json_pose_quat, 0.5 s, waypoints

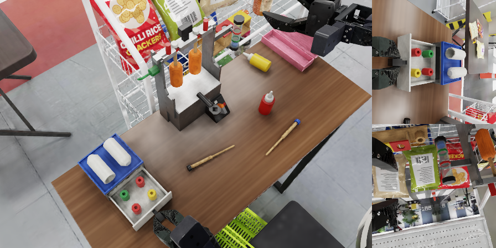R 535 -249 247, 96 18 -23, 25 -14 96, 53. L 343 252 54, 82 5 -57, 7 -100 1, 14. Camera 178 310 774, 38 -31 -87, -65 -76 -1
{"right": {"position": [0.535, -0.249, 0.247], "rotation": [0.350, 0.555, 0.552, 0.515], "gripper": 0.053}, "left": {"position": [0.343, 0.252, 0.054], "rotation": [0.013, -0.885, -0.032, -0.464], "gripper": 0.014}}

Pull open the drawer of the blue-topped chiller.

{"right": {"position": [0.505, -0.180, 0.255], "rotation": [0.477, 0.398, 0.632, 0.463]}, "left": {"gripper": 0.000}}
